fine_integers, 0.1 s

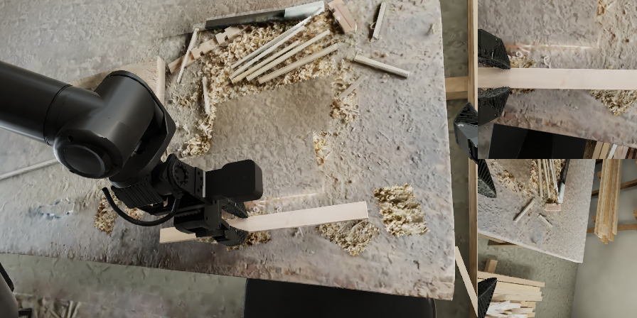R 374 -321 217, 77 26 -59, 31 -95 -2, 95. L 211 61 58, -7 -13 -99, -98 -18 10, 25. Camera 140 -213 715, 26 40 -88, 11 -92 -38
37429,-32081,21692,-26344,-4000,-13393,9460,21103,6124,5764,23047,-19125,365,2511

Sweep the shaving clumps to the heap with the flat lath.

37429,-32081,21691,-26344,-4000,-13393,9460,18810,3034,5265,22781,-19108,285,0
